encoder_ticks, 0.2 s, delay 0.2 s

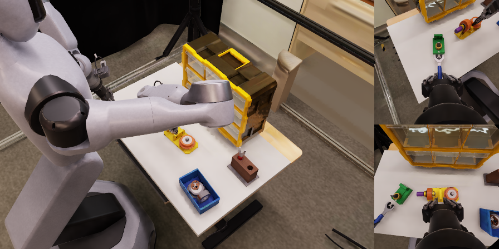R joints -155 -67 82 110 143 10 52, 397 -43 61, 34 4 -94, 10 -99 0, 21. L joints 148 26 -54 -125 -92 6 -35, 276 234 39, 32 -17 -93, -48 -88 0, 18. Camera -55 -728 1128, 38 50 -78, 79 -61 0
285,1288,2979,3297,3672,2161,2640,21,3729,2339,1433,623,1005,2114,1651,18

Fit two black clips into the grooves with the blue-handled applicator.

287,1262,2946,3269,3686,2176,2607,21,3729,2339,1433,623,1005,2114,1651,0
